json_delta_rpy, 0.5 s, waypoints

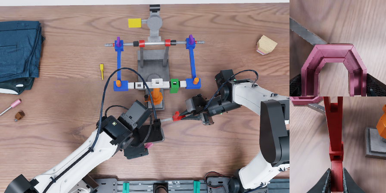R 239 -81 60, -17 85 -50, 98 19 0, 12. L 153 70 74, 3 -29 -96, -98 -19 3, 68. Camera 22 55 891, 33 0 -94, -1 -100 0

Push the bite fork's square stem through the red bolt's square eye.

{"right": {"position": {"x": 0.0, "y": 0.0, "z": -0.1}, "grip": 0.00}, "left": {"position": {"x": -0.9, "y": -4.0, "z": -1.9}, "rotation": {"roll": 0.1, "pitch": 0.6, "yaw": 0.2}, "grip": 0.30}}
